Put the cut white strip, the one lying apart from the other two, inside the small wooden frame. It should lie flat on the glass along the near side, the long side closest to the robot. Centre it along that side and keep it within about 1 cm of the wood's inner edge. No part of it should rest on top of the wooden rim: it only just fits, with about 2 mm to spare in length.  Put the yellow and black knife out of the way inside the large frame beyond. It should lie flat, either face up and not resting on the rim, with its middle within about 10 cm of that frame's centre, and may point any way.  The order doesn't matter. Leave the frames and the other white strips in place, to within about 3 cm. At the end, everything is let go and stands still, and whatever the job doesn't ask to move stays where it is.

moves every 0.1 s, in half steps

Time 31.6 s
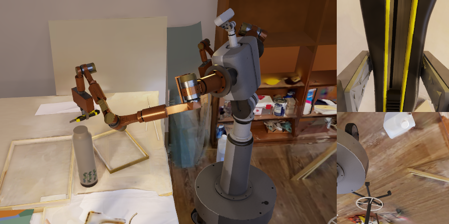C535 R576839840527595485550499586084e620818825 L381797667500600500567500425032e430760610 E500542

L439500385500480500490
L439500385500478500490
L439500385500478500490
L439500385500478500490e502486460
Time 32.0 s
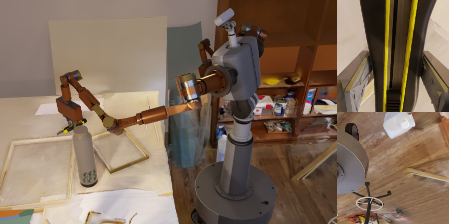C535 R576839840527595485550499586084e620818825 L367797642500600500577500437032e430755598 E500542

L439500385500478500490e501484467
L441500388500478500490
L440500387500478500490
L440498387500478500490
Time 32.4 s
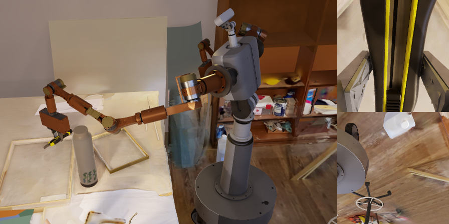C535 R576839840527595485550499586084e620818825 L355798618501600500587499450032e430750593 E500542

L440498387500478500490
L445500398501480502490
L450502407501480502490
L467526440500488500490
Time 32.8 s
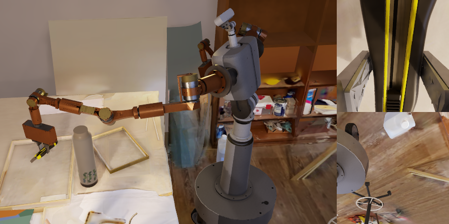C535 R575839840527595485550499587084e620818825 L344799596500600500593500463032e427741595 E500542

L483546475
L494548494
L498540501
L501530502
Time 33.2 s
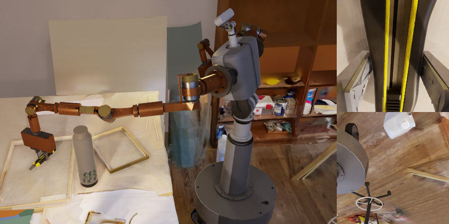C535 R575839839527595485550499587084e619818825 L342807594500600500593500464032e426740599 E500542

L501522502
L500512500
hold
hold
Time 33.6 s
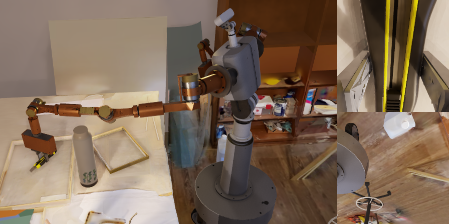C535 R575839839527595485550499587084e619818825 L342810594500600500593500464032e426741599 E500542

hold
L500500500500498500527
L500500500500498500527
L500500500500500500514
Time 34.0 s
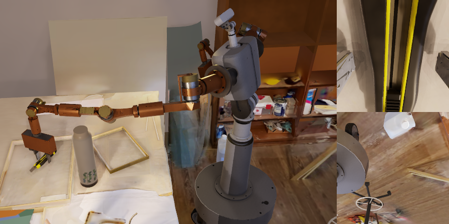C535 R575839839527595485550499587084e619818825 L342810594500600500593500464059e426741599 E500542

hold
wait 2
L500486500
L500470500
L500448500
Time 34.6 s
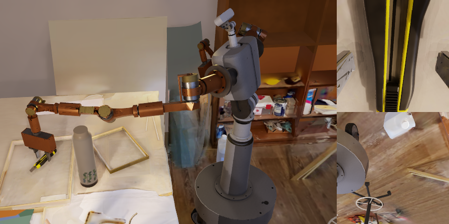C535 R575839839527595485550499587084e619818825 L343807594501600500593500464059e426740599 E500542

L500430500
L500426500
L498428501
L498446501
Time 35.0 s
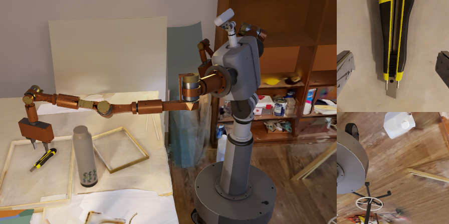C535 R575839839527595485550499587084e619818825 L342791595500600501593500464059e425733598 E500542

L498464501
L500484500
L500496500
hold
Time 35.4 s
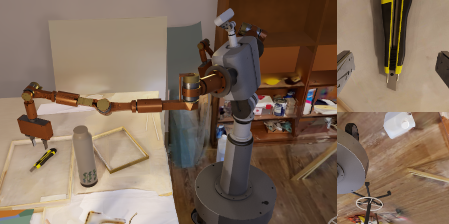C535 R575839839527595485550499587084e619818825 L342788594500600500593500464059e425731599 E500542

hold
hold
hold
hold
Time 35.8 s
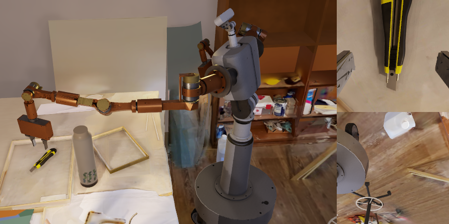C535 R575839839527595485550499587084e619818825 L342788594500600500593500464059e425731599 E500542

hold
hold
hold
hold
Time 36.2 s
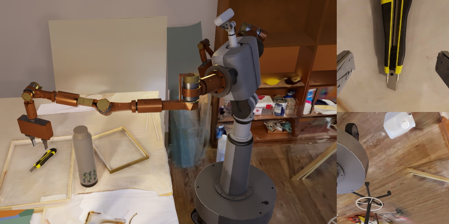C535 R575839839527595485550499587084e619818825 L342788594500600500593500464059e425731599 E500542

hold
hold
hold
hold
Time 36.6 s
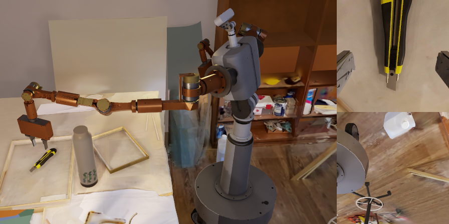C535 R575839839527595485550499587084e619818825 L342788594500600500593500464059e425731599 E500542

done
